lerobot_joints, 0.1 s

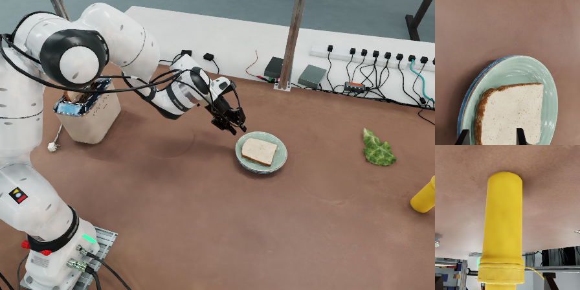R joints -24 54 -4 -66 31 62 24, 516 -630 162, -51 73 -45, -81 -59 -3, 89. L joints -20 30 -10 -113 -62 147 24, 538 120 105, 1 -62 -78, -2 -78 62, 46. Camera -185 -17 894, 61 19 -77, 28 -96 -1
{"right_j1.pos": -23.9, "right_j2.pos": 54.5, "right_j3.pos": -4.1, "right_j4.pos": -65.7, "right_j5.pos": 31.2, "right_j6.pos": 62.0, "right_j7.pos": 23.6, "right_grip.pos": 100, "left_j1.pos": -20.1, "left_j2.pos": 29.5, "left_j3.pos": -10.2, "left_j4.pos": -113.5, "left_j5.pos": -61.8, "left_j6.pos": 147.4, "left_j7.pos": 24.2, "left_grip.pos": 52}

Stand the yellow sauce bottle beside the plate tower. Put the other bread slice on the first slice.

{"right_j1.pos": -23.7, "right_j2.pos": 53.9, "right_j3.pos": -4.6, "right_j4.pos": -70.5, "right_j5.pos": 31.8, "right_j6.pos": 64.2, "right_j7.pos": 23.6, "right_grip.pos": 100, "left_j1.pos": -19.3, "left_j2.pos": 15.2, "left_j3.pos": -3.0, "left_j4.pos": -126.1, "left_j5.pos": -50.2, "left_j6.pos": 142.0, "left_j7.pos": 17.4, "left_grip.pos": 51}
